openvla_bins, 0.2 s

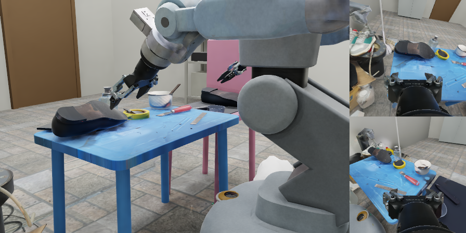R 179 -140 1294, -80 60 9, -3 -19 98, 92. L -128 -36 832, -47 52 71, 64 -34 68, 88. Camera 274, -1 -98 -22

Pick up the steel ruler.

125 133 128 128 111 124 213 133 128 151 131 129 115 193
